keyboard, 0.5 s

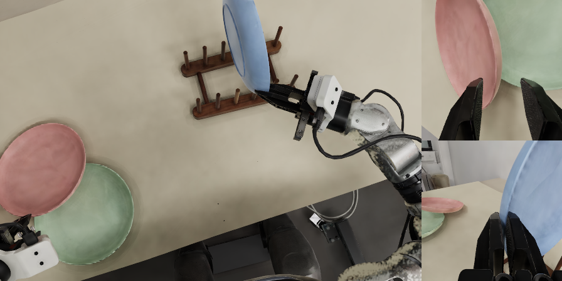R 79 620 209, -94 4 34, 34 -2 94, 4. L -309 742 2, 10 81 58, 28 54 -80, 29. Camera 836, 0 98 21, 100 0 0

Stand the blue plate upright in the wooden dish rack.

R> a16 f18 w3 k6 e1 j5 x4 L> f1 x1
